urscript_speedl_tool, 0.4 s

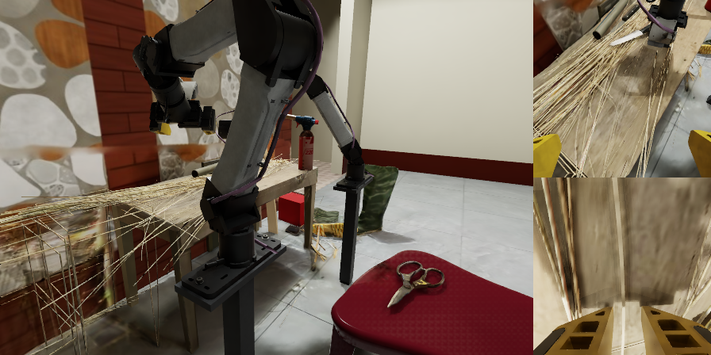R -77 267 1040, -2 100 0, -94 -2 34, 20. L -199 66 717, 0 60 80, 100 -1 0, 94. Camera 288, 0 25 97, 100 0 0

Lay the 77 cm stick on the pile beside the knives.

speedl(in_tool([0.001, 0.001, -0.002, 0.00, 0.00, 0.00]), a=5) # right
rq_move(199) # right
speedl(in_tool([0.000, 0.000, 0.000, 0.00, 0.00, 0.00]), a=5) # left
rq_move(0) # left
